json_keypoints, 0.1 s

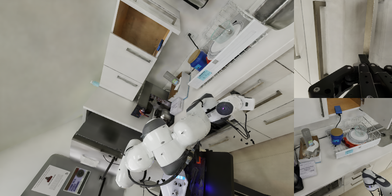R 574 -324 -112, 68 20 -71, 68 20 71, 0. Camera -12 -768 574, 50 85 -16, 30 -35 -89
{"arm": {"points": [492.1, -347.5, -27.1, 566.8, -325.9, -119.0, 580.4, -322.0, -104.9]}}

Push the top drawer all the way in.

{"arm": {"points": [492.4, -347.5, -26.7, 566.9, -325.7, -118.8, 580.5, -321.6, -104.5]}}
